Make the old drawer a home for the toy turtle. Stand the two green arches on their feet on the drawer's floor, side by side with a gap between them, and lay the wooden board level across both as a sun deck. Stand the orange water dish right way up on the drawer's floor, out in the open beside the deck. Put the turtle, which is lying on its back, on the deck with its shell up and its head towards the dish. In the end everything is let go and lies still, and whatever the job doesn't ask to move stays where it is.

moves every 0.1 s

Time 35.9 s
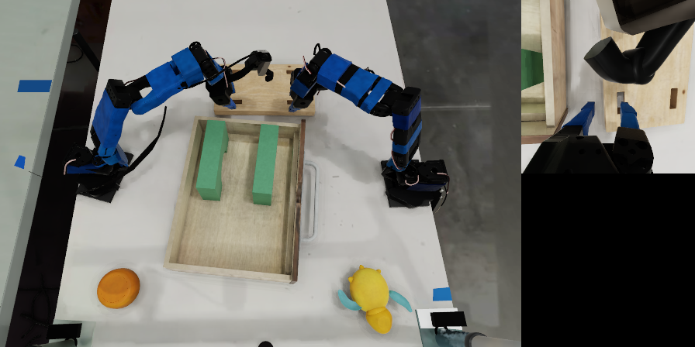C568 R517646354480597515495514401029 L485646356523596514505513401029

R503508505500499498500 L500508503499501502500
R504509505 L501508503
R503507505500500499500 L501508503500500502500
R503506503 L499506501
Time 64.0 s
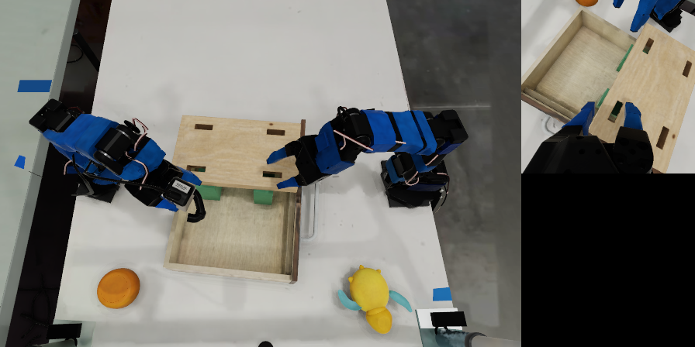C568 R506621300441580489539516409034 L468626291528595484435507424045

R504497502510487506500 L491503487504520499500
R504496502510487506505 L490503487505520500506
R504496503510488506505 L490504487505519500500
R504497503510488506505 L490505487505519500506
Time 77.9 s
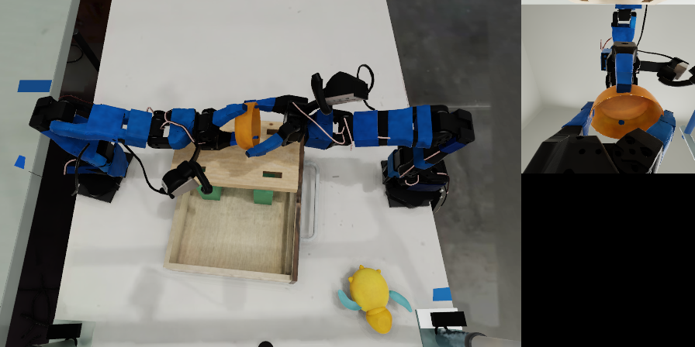C568 R493604318401489512512499599071 L500610314600500498500600499076

L500504500500500500516
R501497500
R501498500
hold
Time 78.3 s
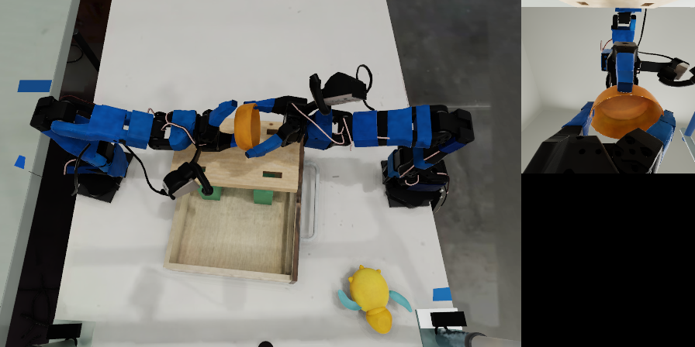C568 R492605318401490512512499599071 L500610314600500498500600499086

hold
R499500493501498497490 L487500501
R498501485502495494490 L473502502
R497501476504492490490 L472496505499499504507
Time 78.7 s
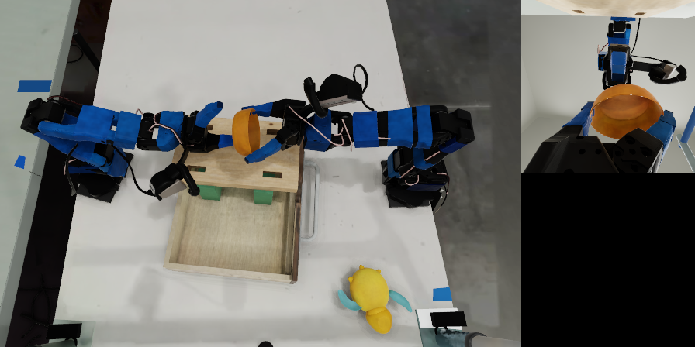C568 R492606315400498508508496600071 L493611314600502498498600499087

R497500469504489488490 L476492508498497509507
R497499468505488488490 L480486509496497508512
R498500469506489487490 L483487509496496508509
R498503471506489487490 L491489508498496503506
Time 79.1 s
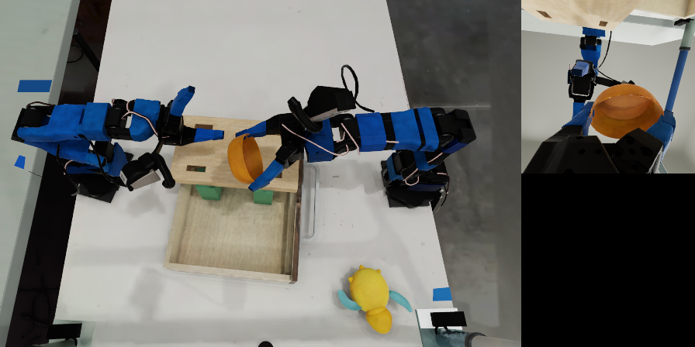C568 R491606303402517493491489599071 L486609316599516500484599495099

R497507473506490487490 L497493505
R498510476507490487490 L499496504
R498512477507491486490 L499496504
R498516480507492485490 L499497503
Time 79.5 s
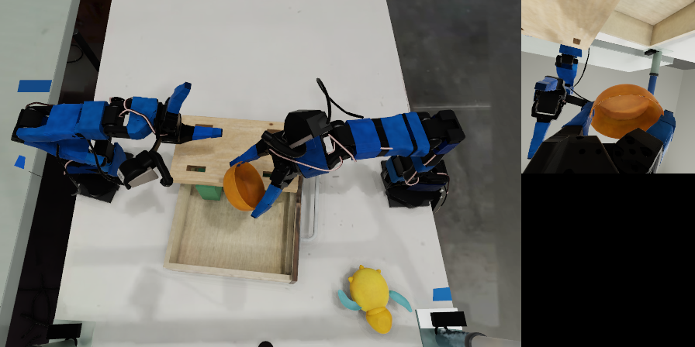C568 R490611294408535485478483596071 L486608316599516500484599495100

R499517482508492486490 L499497503
R500520485508493486490 L500497503
R500523487508493486490 L500498502
R501527490508494485490
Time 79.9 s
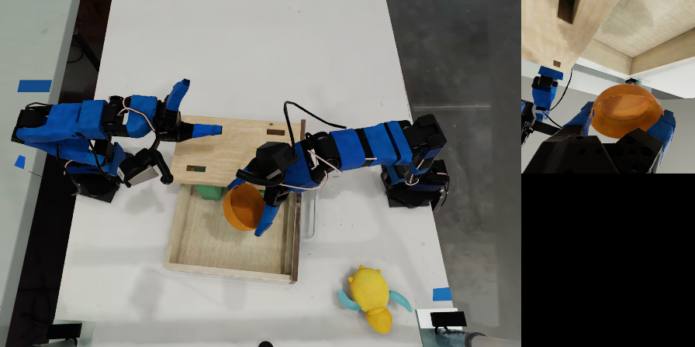C568 R490621288422559481462479590071 L485607317599515501485599494100

R501529492507494485490
R501531493507495485490
R501530493507494485490
R501532494507494485490
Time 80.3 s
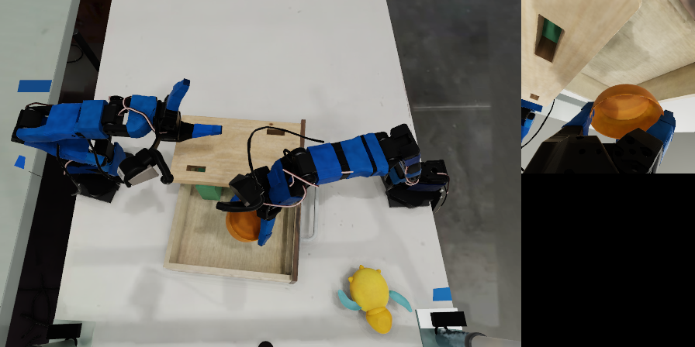C568 R490635286439578484451480585071 L485607317599515501485599494100

R501532495506495487490
R501525496504496490490
R501519497502498494490
R501516497501499496490
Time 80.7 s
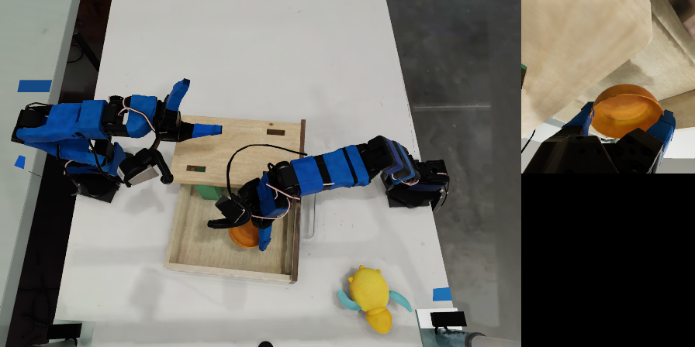C568 R490645286450586486446482582071 L485607317599515501485599494100

R501517497501499496490
R501515497501499497490
R500508497500499499490
R500507497
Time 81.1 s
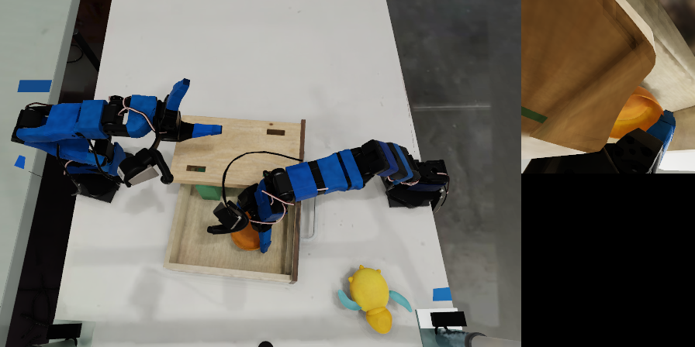C568 R491651285454588487445483582071 L485607317599515501485599494100

R499507498500499499490
R500508498
R501507498501499498490
R501507498
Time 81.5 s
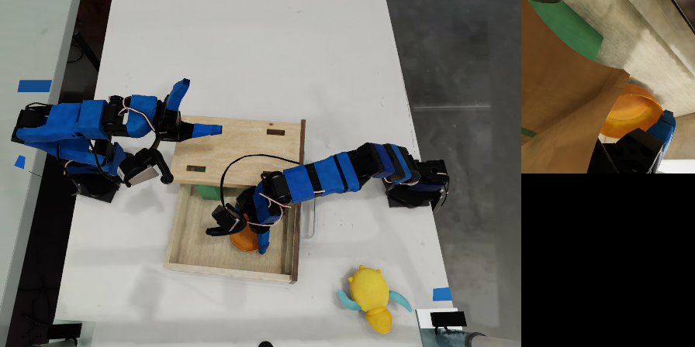C568 R490653285455588487445484582071 L485607317599515501485599494100

R501505498
R502504498
R502504498
R502503498
R502503498
R502503498
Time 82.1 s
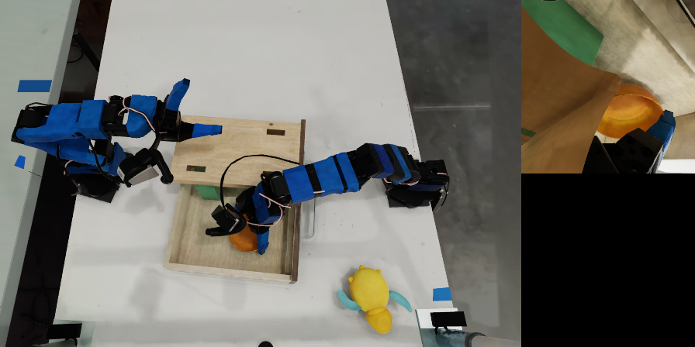C568 R490653285454588487445483582071 L485607317599515501485599494100

R502503499
R502502499
R502502499
R501502499
R501502499
hold
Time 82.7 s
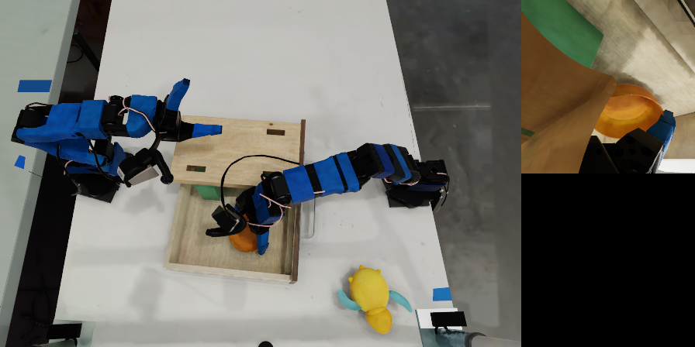C568 R490653285454588487445483582071 L485607317599515501485599494100

hold
hold
hold
hold
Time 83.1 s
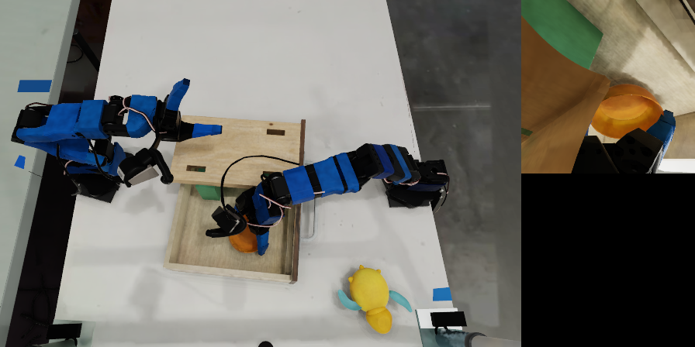C568 R490653285454588487445483582071 L485607317599515501485599494100

hold
R499501503500501500518
R497500505500502501518
R497499504500502501515
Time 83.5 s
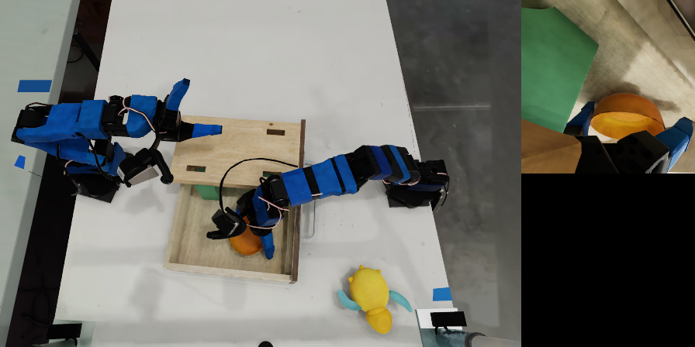C568 R490656285457590488444484581086 L485607317599515501485599494100

R496493503
R496493504
R496493504
R496492503499501503500
R496493502
R497495502
R498496501
R499497500
hold
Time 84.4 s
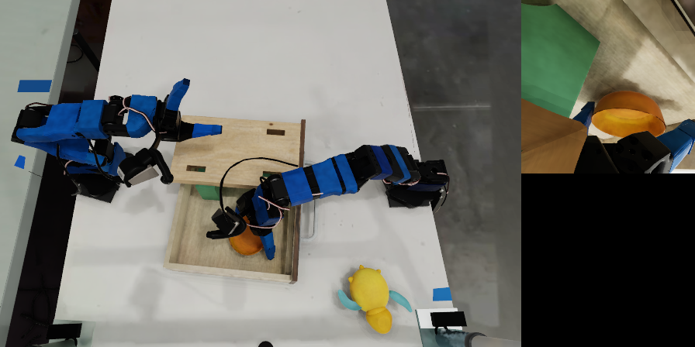C568 R490655285456589488444484581088 L485607317599515501485599494100

hold
hold
hold
R499485501499500503500
R499469501498500507500
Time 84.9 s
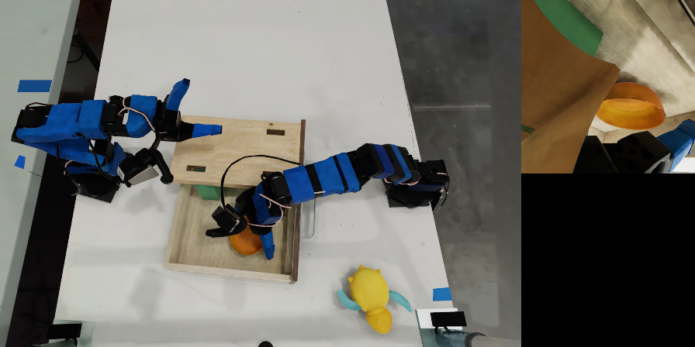C568 R489650285452587486445482582088 L485607317599515501485599494100

R500454498497499512500
R503450494497497512500
R510465483500492507493
R516483474502487502493
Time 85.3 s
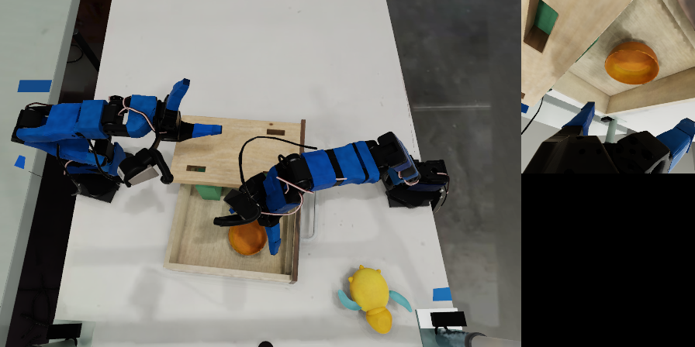C568 R491634282443580481443477579084 L485607317599515501485599494100

R516492472502487500494
R517496475503487498500
R521500473505485496500
R517499476503487498500
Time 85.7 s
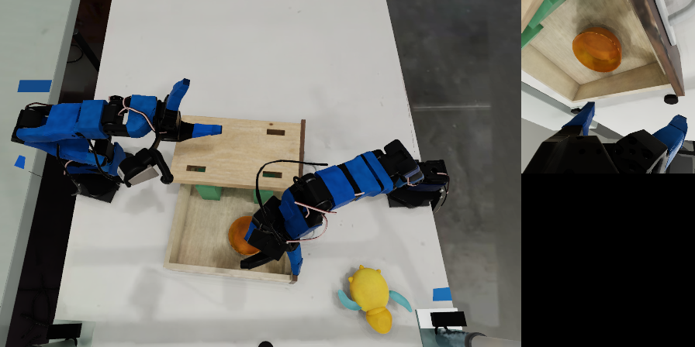C568 R498632272448582475429476566081 L485607317599515501485599494100

R518500479503488499500
R523501476504485498500
R521502479504487497500
R521503483504488497492
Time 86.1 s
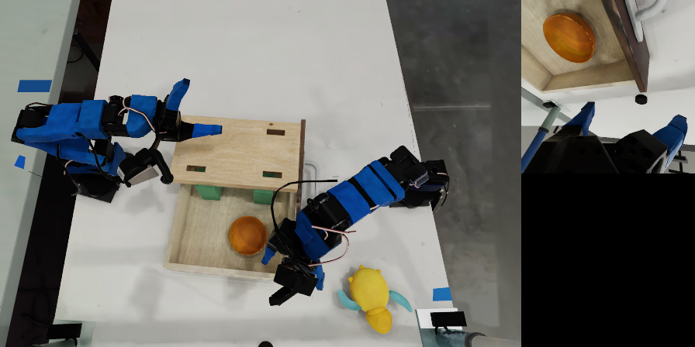C568 R506633263456585470417475550079 L485607317599515501485599494100

R526503479505485497492
R522502483504487498495
R521503486504488498500
R527504482505485497500
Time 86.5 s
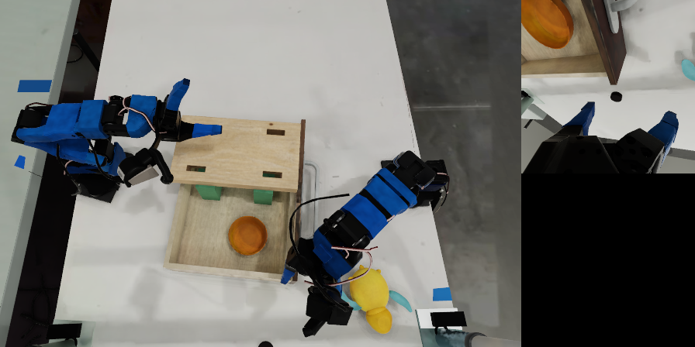C568 R516633256464588467409474531073 L485607317599515501485599494100

R522504485505488497500
R521505488505488497500
R528506485506484497500
R523504487504488498500
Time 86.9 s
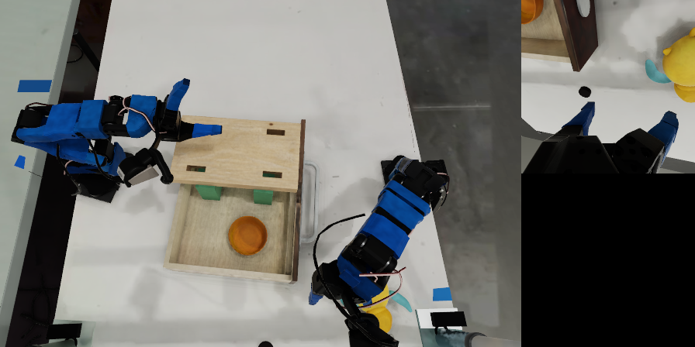C568 R526635250474591468404476511073 L485607317599515501485599494100

R521507491505489498492
R528508489506485497492
R522506491505488498495
R519508495506490498500
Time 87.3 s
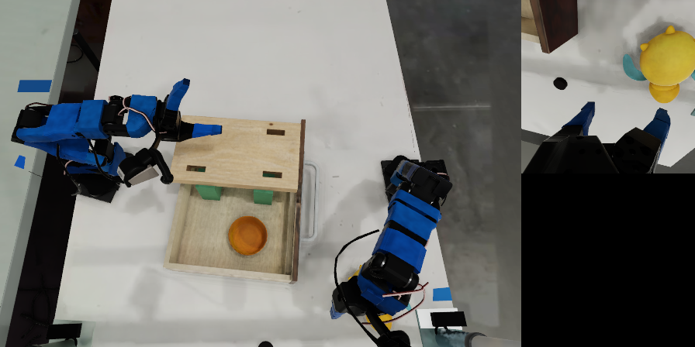C568 R534637247480593469403478495066 L485607317599515501485599494100

R522508495506489497500
R523508494506488498500
R512505497504494499500
R511504498503495499500
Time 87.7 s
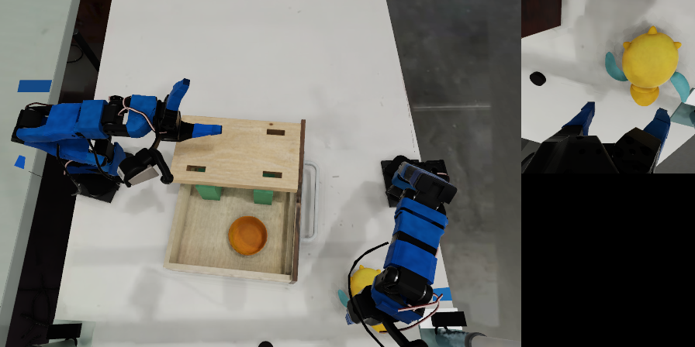C568 R541640245486596474404481481066 L485607317599515501485599494100

R512503498503494499500
R513503498503493499500
R510504499503495499500
R509503499502495499500
